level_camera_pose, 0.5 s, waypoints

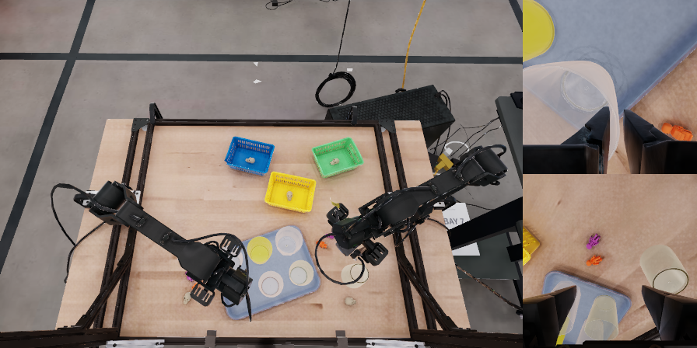R 245 901 195, -18 98 -7, 66 6 -75, 79. L -105 931 117, 9 99 8, -50 12 -86, 5. Camera 1030, 1 91 41, 100 -1 0
R561725299482598493566506425079 L474733279509599508450512414005

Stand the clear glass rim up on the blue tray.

R563726298490599496569504427080 L474736279507599508450511414000
